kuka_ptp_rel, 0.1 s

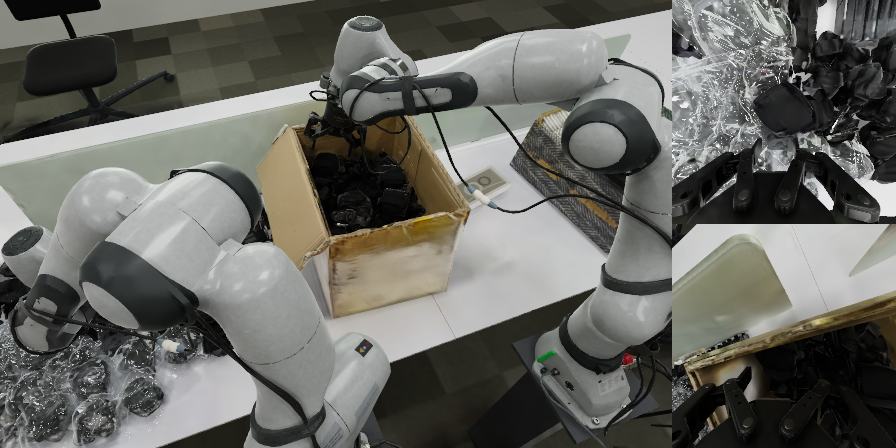R joints 20 22 14 -92 -2 126 57, 607 81 261, 14 15 -98, -40 -90 -19, 89. L joints 29 20 16 -124 -8 144 50, 398 703 63, 0 0 -100, -1 -100 0, 54. Camera -174 349 979, 59 -22 -78, -33 -94 1

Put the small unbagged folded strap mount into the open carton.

R: PTP_REL {A1 0.12, A2 0.59, A3 -0.05, A4 -0.15, A5 -0.17, A6 0.71, A7 0.12}
R: GRIP(89.2)
L: PTP_REL {A1 0.16, A2 0.70, A3 -0.21, A4 0.14, A5 -0.29, A6 0.55, A7 0.19}
L: GRIP(54.8)
